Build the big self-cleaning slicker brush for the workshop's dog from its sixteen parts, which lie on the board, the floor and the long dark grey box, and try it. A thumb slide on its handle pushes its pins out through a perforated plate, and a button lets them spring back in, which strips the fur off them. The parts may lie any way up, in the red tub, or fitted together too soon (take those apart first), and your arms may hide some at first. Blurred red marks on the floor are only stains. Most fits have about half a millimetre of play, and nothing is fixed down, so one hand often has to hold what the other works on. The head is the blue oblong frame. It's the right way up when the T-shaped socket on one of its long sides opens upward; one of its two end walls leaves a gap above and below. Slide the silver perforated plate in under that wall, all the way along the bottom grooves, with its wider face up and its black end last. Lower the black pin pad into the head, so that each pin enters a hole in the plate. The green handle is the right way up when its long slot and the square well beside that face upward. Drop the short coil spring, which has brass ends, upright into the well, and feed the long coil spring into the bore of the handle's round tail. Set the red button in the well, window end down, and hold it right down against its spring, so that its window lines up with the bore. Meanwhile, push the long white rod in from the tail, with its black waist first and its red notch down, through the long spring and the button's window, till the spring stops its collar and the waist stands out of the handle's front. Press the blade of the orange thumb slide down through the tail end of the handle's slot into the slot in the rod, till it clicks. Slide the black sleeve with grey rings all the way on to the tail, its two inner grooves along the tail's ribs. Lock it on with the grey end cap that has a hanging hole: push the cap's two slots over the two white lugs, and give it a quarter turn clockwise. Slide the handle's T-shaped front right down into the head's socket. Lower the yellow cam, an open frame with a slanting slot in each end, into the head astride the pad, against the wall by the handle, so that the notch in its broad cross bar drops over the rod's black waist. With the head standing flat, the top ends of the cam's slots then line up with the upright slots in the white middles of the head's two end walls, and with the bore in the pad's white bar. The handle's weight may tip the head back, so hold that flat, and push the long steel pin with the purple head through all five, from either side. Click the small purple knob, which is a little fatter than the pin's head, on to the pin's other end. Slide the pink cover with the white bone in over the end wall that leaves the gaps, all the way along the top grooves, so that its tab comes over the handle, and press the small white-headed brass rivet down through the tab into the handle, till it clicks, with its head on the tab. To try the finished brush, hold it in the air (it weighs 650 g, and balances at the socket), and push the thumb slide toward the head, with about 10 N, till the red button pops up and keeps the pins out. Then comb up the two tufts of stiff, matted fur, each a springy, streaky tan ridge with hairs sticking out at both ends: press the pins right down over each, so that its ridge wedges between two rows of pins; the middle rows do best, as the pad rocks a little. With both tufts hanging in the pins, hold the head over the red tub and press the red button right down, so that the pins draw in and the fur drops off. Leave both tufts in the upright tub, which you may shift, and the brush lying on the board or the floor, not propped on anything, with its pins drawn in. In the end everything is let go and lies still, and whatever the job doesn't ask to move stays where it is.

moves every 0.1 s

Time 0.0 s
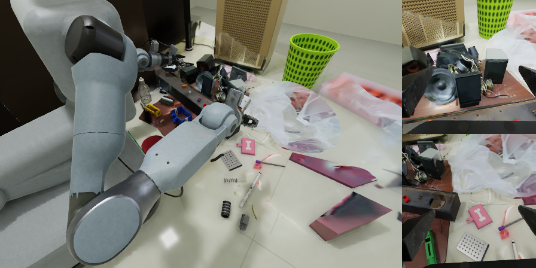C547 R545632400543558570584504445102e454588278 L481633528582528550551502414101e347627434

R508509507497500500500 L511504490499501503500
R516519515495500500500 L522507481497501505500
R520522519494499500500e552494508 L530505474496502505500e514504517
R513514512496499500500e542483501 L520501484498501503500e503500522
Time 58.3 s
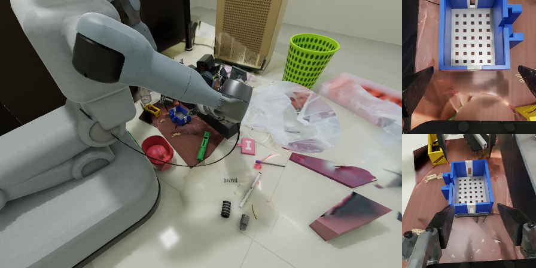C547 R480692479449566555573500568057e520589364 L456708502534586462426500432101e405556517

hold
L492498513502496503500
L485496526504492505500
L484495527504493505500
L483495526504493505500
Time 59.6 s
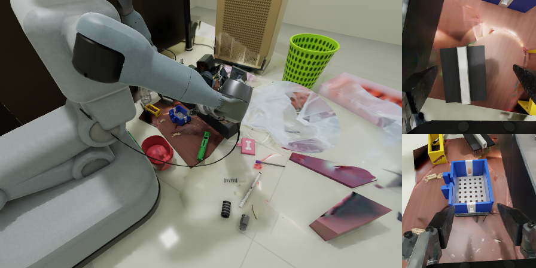C547 R480692479449566555573500568057e520589364 L441704529524596483448498415081e398546519

L492497513502497503460
L492499512502498503473
L494499509502498502485
L494499508502498501494
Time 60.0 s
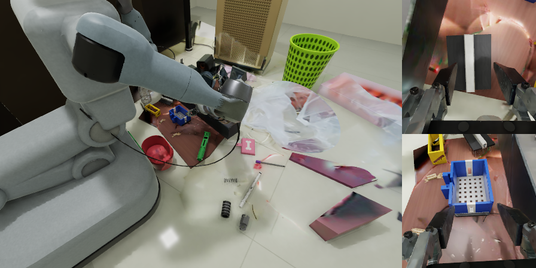C547 R480692479449566555573499568057e520589364 L439703533522597487451499413046e397545520

L495499507501498501500
L494499507501498502500
L495499508
L496499506501499501500
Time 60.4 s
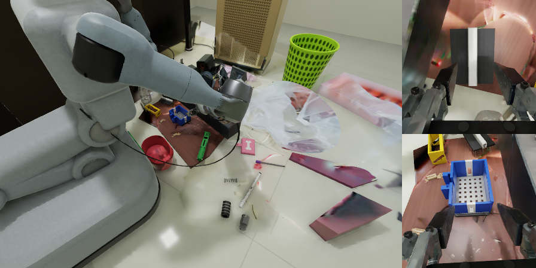C547 R480692479449566555573499568057e520589364 L437703535521597488453499412045e396544520

L497500504
L499500502
L499501501
L499501501
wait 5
L500509500500500501489
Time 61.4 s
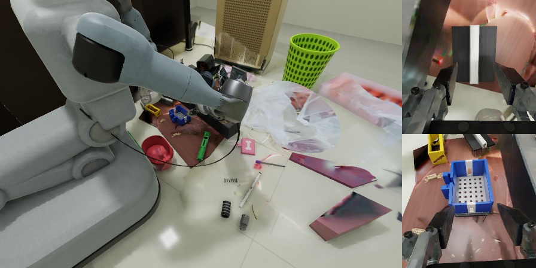C547 R480692479449566555573499568057e520589364 L437704537520597489454499411044e397545520

L502516499500500501489
L503516498500500500492
L504513499
L504511499
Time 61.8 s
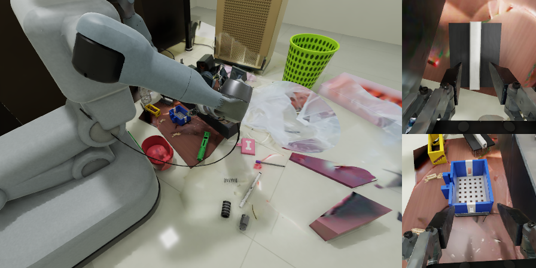C547 R480692479449566555573499568057e520589364 L437710536519598489454499411034e399550519

L504509499
L503506499
L503505499
L504506499
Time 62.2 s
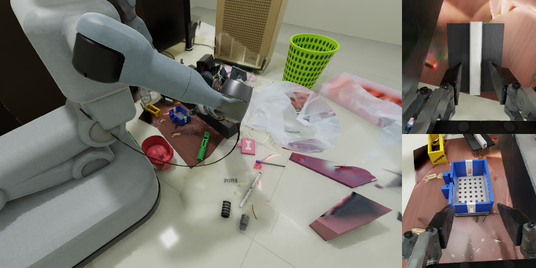C547 R480692479449566555573499568057e520589364 L437712536519598489454499411034e400553519

L504507499
L503506499
L503503499
L503501499
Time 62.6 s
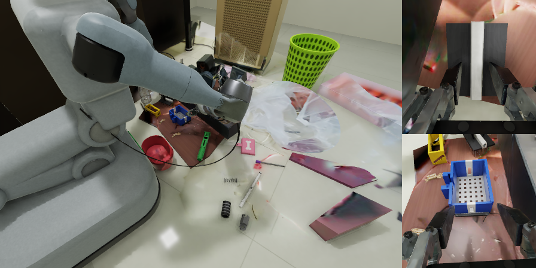C547 R480692479449566555573499568057e520589364 L438715536519598489454499411034e401555518

L503500498
L502500498
L502499499
L502499498
L502500498
L502500499
L502499499
L502499499
L502499499
L502499499
L502499499
L502499499500501500465
L502499499500501500465
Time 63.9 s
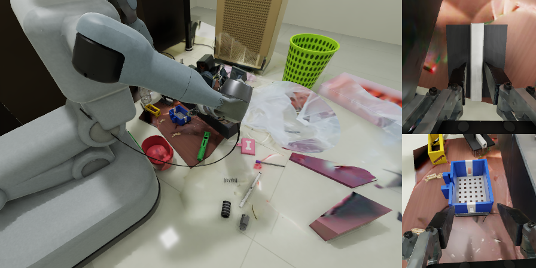C547 R480692479449566555573499568057e520589364 L438715536519597489454499411019e401555518

L501500499500500500477
L500500500500500500486
L500500500500500500486
L500500500500500500486
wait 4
L500493500
L500485500
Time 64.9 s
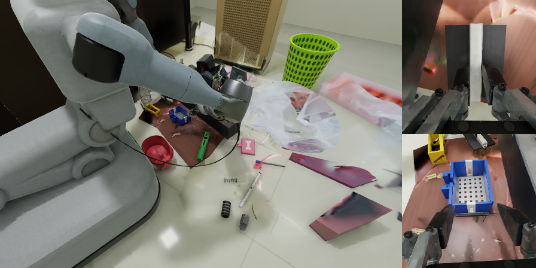C547 R480692479449566555573499568057e520589364 L439713535520597489453499411015e400553518

L500471501
L499461500
L507464488500503500490
L514471476500506500490
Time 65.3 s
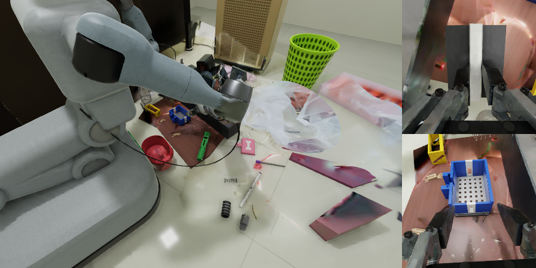C547 R480692479449566555573499568057e520589364 L441699533519598489451500413015e399541519

L518485467499507501490
L519495468500507501490
L517499469500507500490
L518499469499507500490
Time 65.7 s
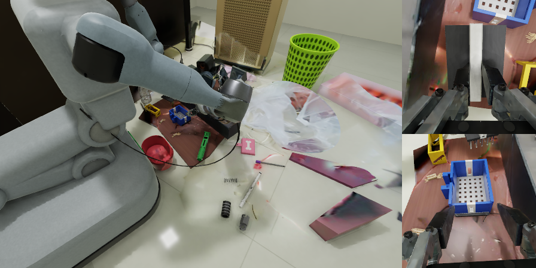C547 R480692479449566555573499568057e520589364 L448697520517598487443499418015e405537517

L519499469500507500490
L519499470500507500490
L517499469500507500490
L519500470500507500490
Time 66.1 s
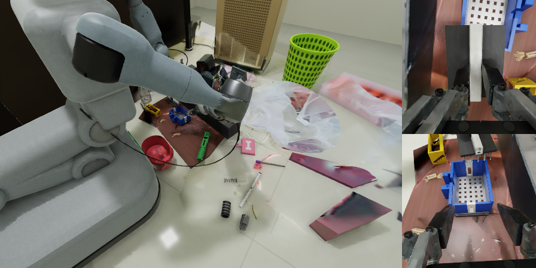C547 R480692479449566555573499568057e520589364 L456697508516598486435500424015e412536514

L518500469499506500490
L516501473500506500490
L513502477500505501490
L512501480500504501490
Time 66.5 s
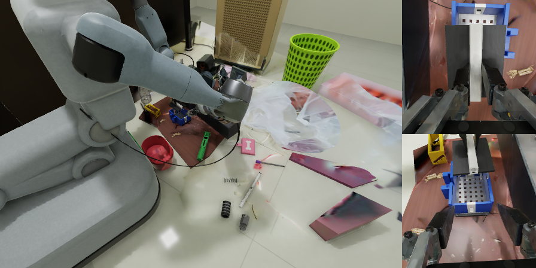C547 R480692479449566555573499568057e520589364 L462697499514598485430499429015e418537511

L509501484500503500490
L506501487500503500490
L502505492
L502507496
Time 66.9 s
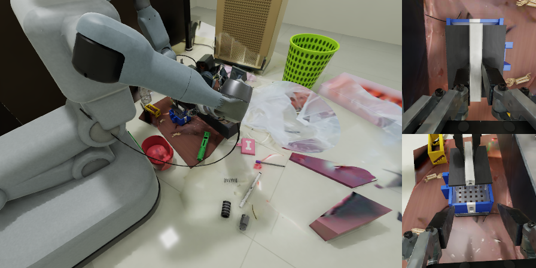C547 R480692479449566555573499568057e520589364 L465698493513598484427499431015e421538510

L501509499
L502508499
L501507499
L501507499
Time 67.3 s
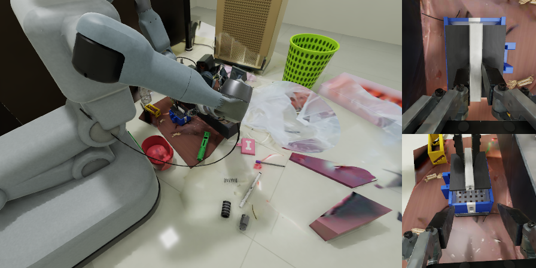C547 R480692479449566555573499568057e520589364 L465701493513598485427499431015e422541509

L501505499
L501502499
hold
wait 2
L501503500499501499490
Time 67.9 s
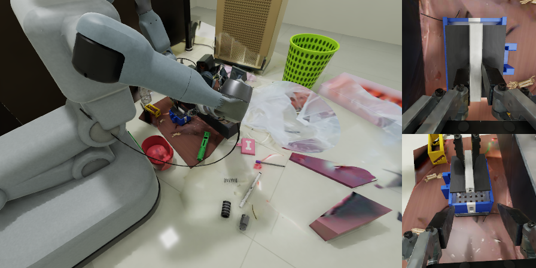C547 R480692479449566555573499568057e520589364 L465702493513598484427499431015e423542509

L501507500
L499506501
L500505500
L501506499499500499490
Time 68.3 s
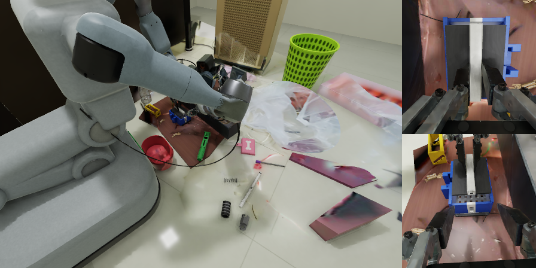C547 R480692479449566555573499568057e520589364 L466704493514598483427499432015e423544509

L500505499
L498503501
hold
hold
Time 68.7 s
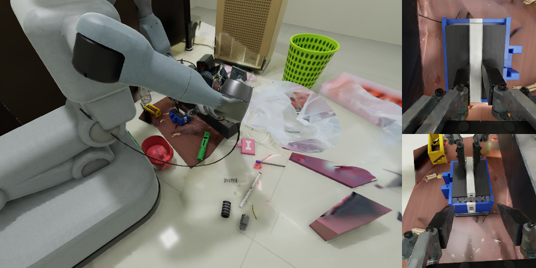C547 R480692479449566555573499568057e520589364 L466705492515597483427499432015e423545509

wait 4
L499502500
L499503500
L499504500
L500504500
L500504500
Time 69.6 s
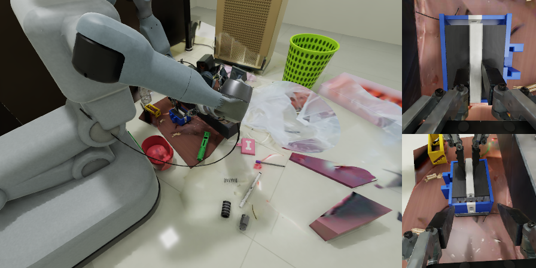C547 R480692479449566555573499568057e520589364 L465707493515597483427499432015e423546509

L501504500
L501502500
hold
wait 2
L501505499
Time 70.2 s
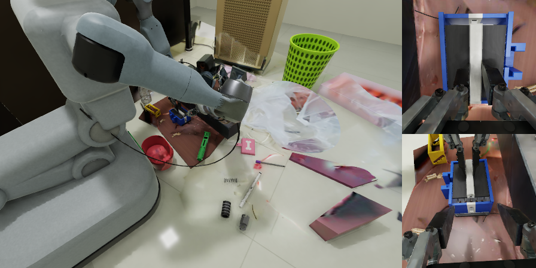C547 R480692479449566555573499568057e520589364 L465708493515597483427499432015e423548509

L501510499
L500508499
L501507500
L501507499
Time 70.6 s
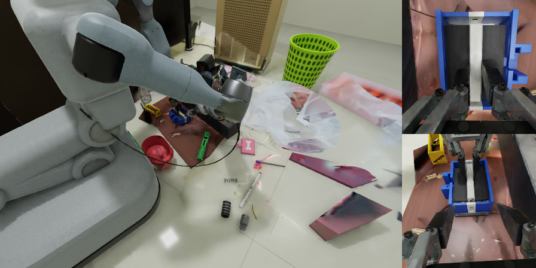C547 R480692479449566555573499568057e520589364 L465711493515597483427499432015e423550509

L501508499
L501506500
L501506500
L500506499
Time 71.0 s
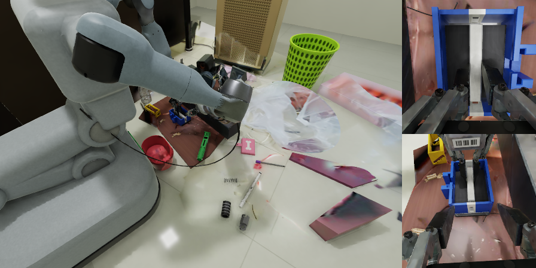C547 R480692479449566555573499568057e520589364 L466713493515597483427499432015e424553508

L500506499e496507502
L500503500e495505502
hold
hold
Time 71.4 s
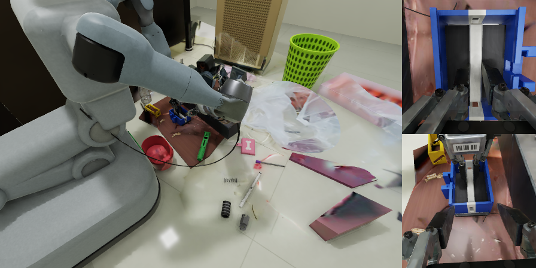C547 R480692479449566555573499568057e520589364 L466715492515597483427499432015e423554508

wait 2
L498500501
L498500501
L498500501
L499500501500500500516
L499500501500500500516
L499500500500500500513
hold
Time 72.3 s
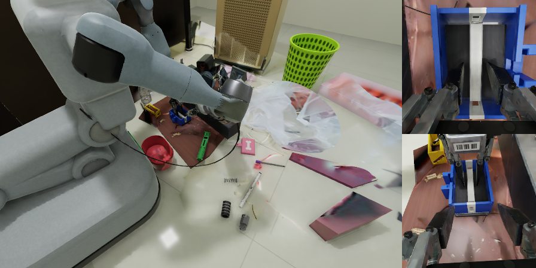C547 R480692479449566555573499568057e520589363 L466715493515597483427499432029e422554509

hold
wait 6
R507499501500508500500 L499486501
R515499502499516500500 L498473502
R514499501499518500500 L500465504
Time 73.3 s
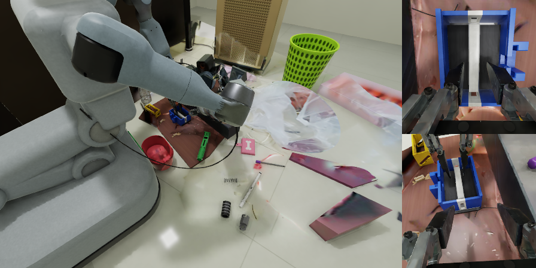C547 R486693479459567562583499556057e520589359 L465708493515597483427499432029e421549510

R511497503500517501500 L499465502
R511496502500517501500 L499479500
R514497502499518501500 L499494499
R512497502499518501489 L498500499
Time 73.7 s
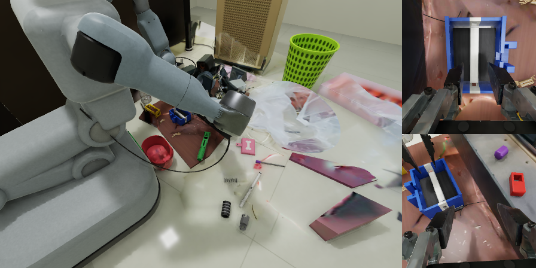C547 R494692480477567570595500532055e519591352 L465701493516597483427500432029e419541511

R512497503500518501489e490514484
R512498502500517501492e489516485
R513498502499518501500
R513497503499518501500
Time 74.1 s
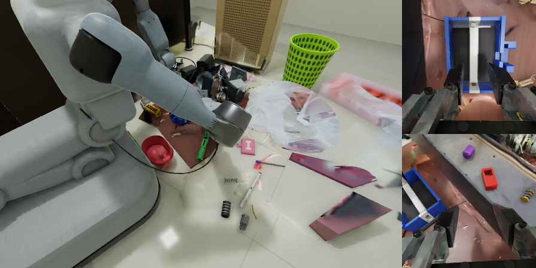C547 R501691480497568573600500505046e515596347 L465701493515597483427499432029e419541511

R512497503500518501500
R512498503500518501500
R511498504500517501500
R511497505500517501500
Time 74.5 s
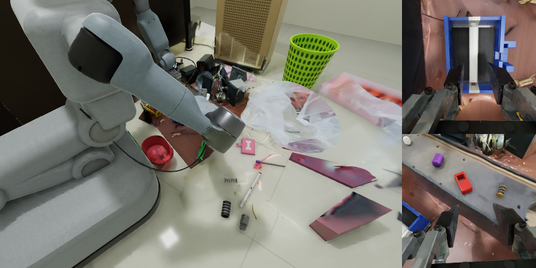C547 R509690480516568571598500478046e511602346 L465701493515597483427499432029e419541511

R512498504500518501500e482520504
R504499503500510501500e487515502
R503500502500509501500
R510499502499512500500
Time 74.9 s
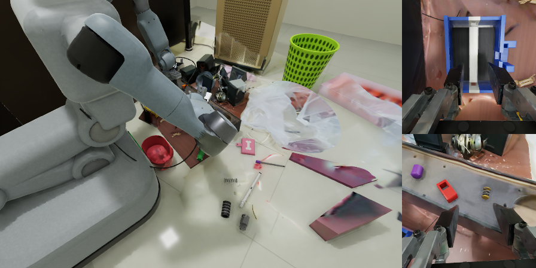C547 R513689479529569566592499460046e506607347 L465701493515597483427499432029e419541511

R506499504500511501500
R503500502500506501500
R504501501500505500500
R506500501500507500500
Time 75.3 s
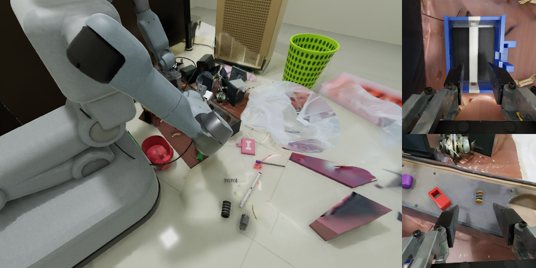C547 R515689480535569563588499452046e504609349 L465701493515597483427499432029e419541511

R505500502500508501500
R506500502500508501500
R505500502500507500500
R502501501500503500500
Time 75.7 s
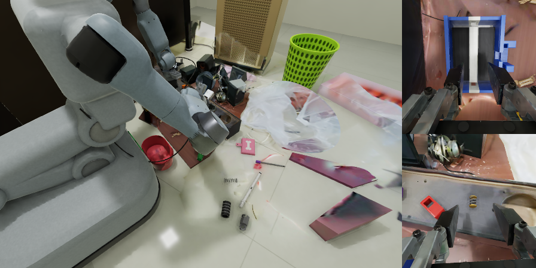C547 R518688480542569559582499442046e501612352 L465701493515597483427499432029e419541511

R499502501
hold
hold
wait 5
R501508503500501500485
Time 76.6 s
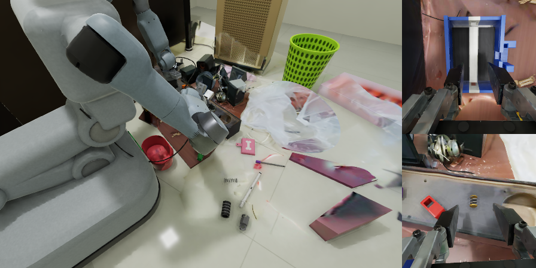C547 R518689480542569559582500442043e500612353 L465701493515597483427499432029e419541511

R502515505500502500485
R502517504500501500490
R502514502
R503510501499501500500
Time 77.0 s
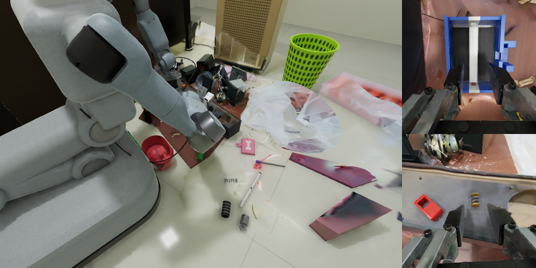C547 R519695482543569558581500441031e499614356 L465701493515597483427499432029e419541511

R502507502
R502505504
R504505504
R504505504
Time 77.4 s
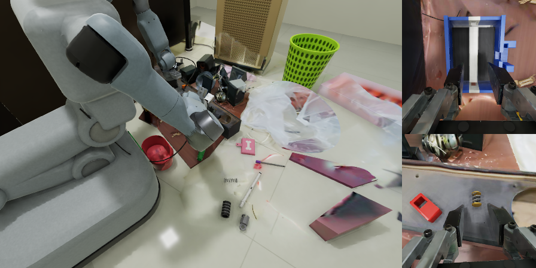C547 R519697483542570558580500440031e498614358 L465701493515597483427499432029e419541511

R505504504
R504502503
R503500502
R502499502
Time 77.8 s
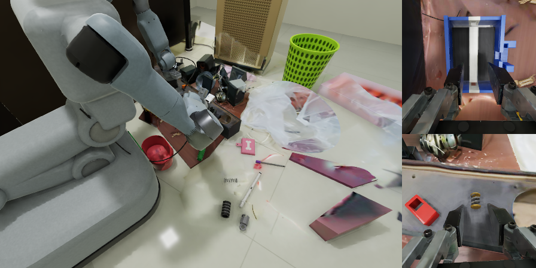C547 R520699484543570557580500440031e497614359 L465701493515597483427499432029e419541511

R501499502
R501499501
hold
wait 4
R501499500500500499469
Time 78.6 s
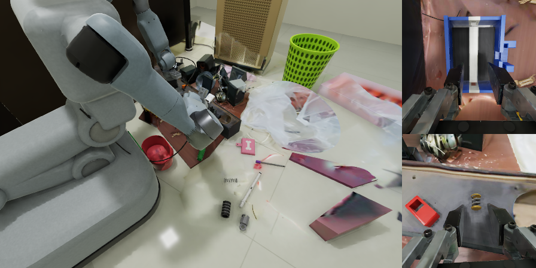C547 R520698484543570558580500440026e497614359 L465701493515597483427499432029e419541511

R501499500500500499469
R500500500500500500481
R500500500500500500489
R500500500500500500489
R500500500500500500489
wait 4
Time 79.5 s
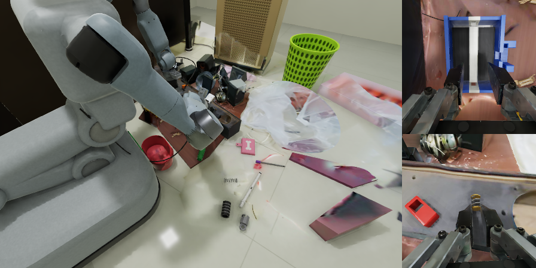C547 R520698484543569558580500440012e497614359 L465701493515597483427499432029e419541511

R500491500 L508500487496498496530
R500482500 L516499474492496491530
R500483501 L512500475493497492521
R499481500501496497490 L512500474493497493506
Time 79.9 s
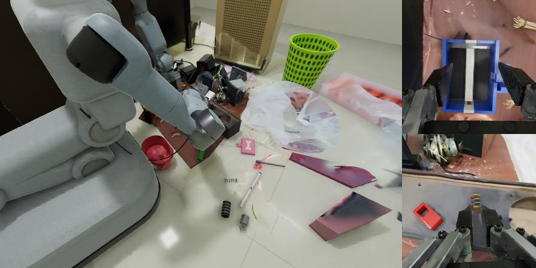C547 R520693484543569558581499441012e499613357 L469700486525594476430501429058e416544513

R499478496502493494490 L518498470492496491500
R499482496502494495490 L513499476494496493500
R496492496502492493490 L512499475493496492500
R495498495502489490490 L518498470491496490500
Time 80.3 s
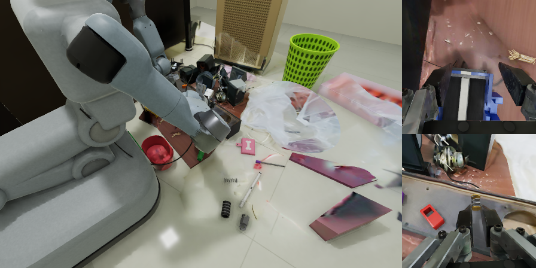C547 R520686483543562565587492451012e502610353 L476699476539587468434502425059e413549514

R497503492501492493490 L511500475493497493500
R498502493501492493490e502498489 L513500476494497493500
R497500494502489490490e503497488 L518498471492496490500
R497505492501492493490 L513499476493497493500
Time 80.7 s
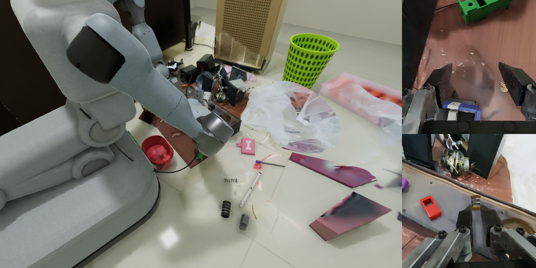C547 R519686482541555573591482462012e504609348 L481698466550578462437502422059e411556514

R497506491500492493490 L511501478493496493500
R497503492501489490490 L519498474492495490500
R500504492500492493490 L511501476494497493500
R501504492500492493490 L513500476493497493500
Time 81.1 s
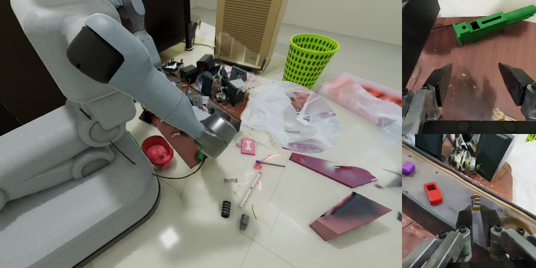C547 R517687480537549579592472474012e506606345 L486697457560568458442501419059e410564513

R499501494501489490490 L519498472492496490500
R501504492500492492490 L513500477494497493500
R500504492499491492490 L504501489497498497500
R498502492500487489490 L503500500
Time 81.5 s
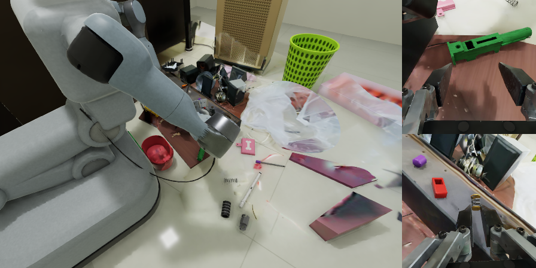C547 R515686478530543585591460488012e509604343 L490696450567560456445500417059e410571511

R501504489499486487490 Le492504502
R501505488498486488490 Le491504502
R500503490499486488490e505493493 L502499500
R501503490499486487490e504494494 L502499499
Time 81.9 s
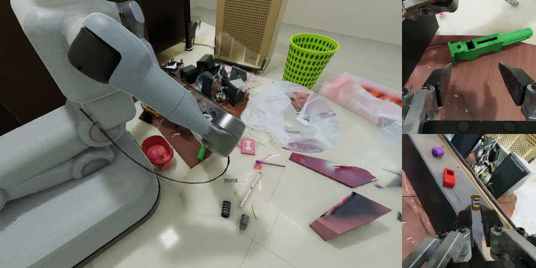C547 R514687475519540590582443508012e512600341 L490696451567559456445500416059e408572512

R500505489498487488490
R500504490497487488490
R501503491497487487490
R501502491498486487490 Le493503502
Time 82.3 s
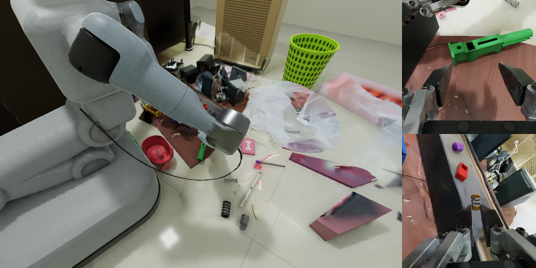C547 R511688472507540591567430525012e515596341 L490696450567559456445500416059e408572512

R500503490497486488490 Le492503502
R501503490496487487490
R501502491497488487490
R500502491497488487490
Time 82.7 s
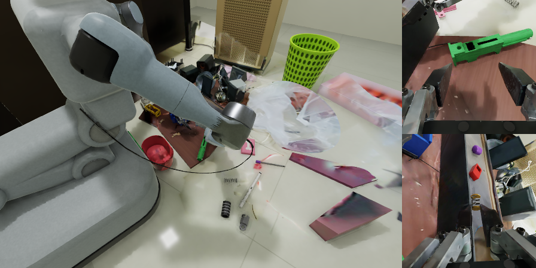C547 R509689469497543590546421540012e518591341 L490696450567559456445500416059e406573512

R500503490496487487490
R501502490496487486490
R500501491496488486490e505491497
R498502491496488487490e504491497
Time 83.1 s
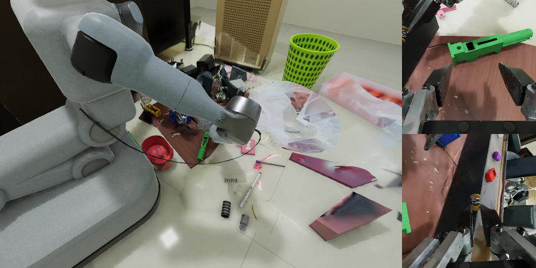C547 R507690464489551586520417552012e521586341 L490696450567559456445500416059e406573512

R498500493497489487490
R500500493496489486490
R498501491496488486490 Le494502501
R498500492496488486490 Le494502501
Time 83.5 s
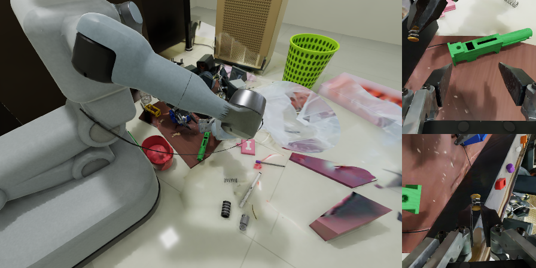C547 R506691461486557581496418557012e523582342 L490696450567559456445500417059e405573512

R498501491496489486490
R497500492497489485490
R497501491497489485490
R496500492496490486490
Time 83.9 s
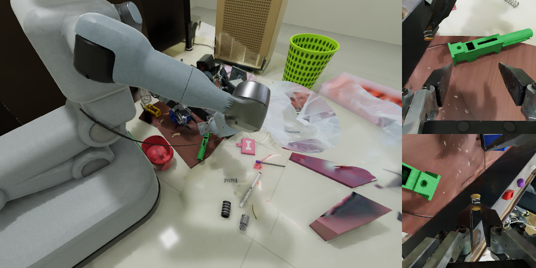C547 R504693457486565575469425558012e525577343 L490696450567559456445500416059e405574512

R497500492496490485490
R496499492497489485490
R495501491497490486490e502494499
R495501492498490485490e502495500
